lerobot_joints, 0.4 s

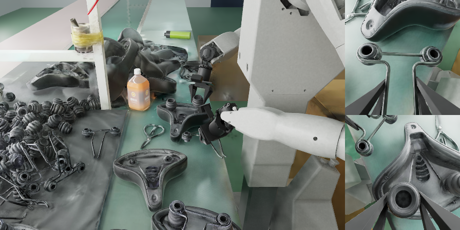R joints 35 -50 10 130 2 -41 39, 268 -189 97, 22 45 -86, 91 -42 1, 50. L joints -28 30 -29 -124 -10 43 29, 249 26 50, 28 -56 -78, -85 -52 6, 48. Camera 376 971 682, 0 -87 -49, -100 0 0
{"right_j1.pos": 34.8, "right_j2.pos": -50.2, "right_j3.pos": 10.0, "right_j4.pos": 130.2, "right_j5.pos": 2.3, "right_j6.pos": -41.2, "right_j7.pos": 38.8, "right_grip.pos": 56, "left_j1.pos": -27.9, "left_j2.pos": 30.5, "left_j3.pos": -28.9, "left_j4.pos": -123.6, "left_j5.pos": -9.8, "left_j6.pos": 43.2, "left_j7.pos": 28.6, "left_grip.pos": 53}

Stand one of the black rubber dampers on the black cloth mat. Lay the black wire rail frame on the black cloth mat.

{"right_j1.pos": 34.0, "right_j2.pos": -51.7, "right_j3.pos": 6.0, "right_j4.pos": 135.1, "right_j5.pos": -0.6, "right_j6.pos": -47.2, "right_j7.pos": 41.3, "right_grip.pos": 10, "left_j1.pos": -25.0, "left_j2.pos": 32.0, "left_j3.pos": -25.4, "left_j4.pos": -125.4, "left_j5.pos": -7.4, "left_j6.pos": 45.0, "left_j7.pos": 34.2, "left_grip.pos": 6}
